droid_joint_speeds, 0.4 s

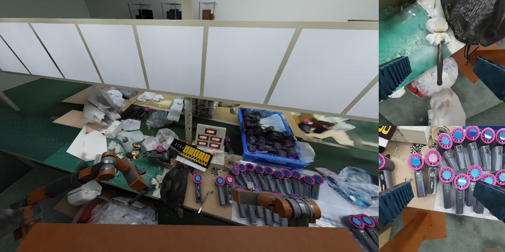R joints 91 -94 -93 -131 -7 105 3, 312 -265 161, 47 -3 -88, -7 -100 0, 88. L joints -112 -60 151 -126 -30 95 -22, 377 259 135, 13 -16 -98, -75 -66 0, 88. Torso joints 261. Base. Camera 57 -1 821, 75 1 -66, 1 -100 0

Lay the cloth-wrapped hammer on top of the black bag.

[0.00, 0.00, 0.00, 0.00, 0.00, 0.00, 0.00, 0.00, 0.16, -0.08, -0.05, 0.26, 0.19, -0.14, 0.23, 0.49, 0.000, 0.000, 0.000, 0.000]
